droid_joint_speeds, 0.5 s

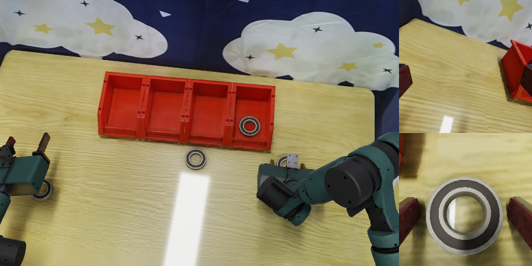R joints -150 -117 127 -107 64 47 148, 454 -208 15, 61 -2 -79, -2 -100 1, 68. L joints -53 -97 107 -142 22 38 -25, 408 414 123, 94 -1 -35, 10 -95 30, 86. Camera 60 -32 1170, 37 4 -93, 12 -99 0

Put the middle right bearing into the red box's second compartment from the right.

[-0.01, 0.04, 0.03, -0.01, -0.01, 0.04, -0.03, 0.50, 0.00, 0.00, 0.00, 0.00, 0.00, 0.00, 0.00, 0.00]
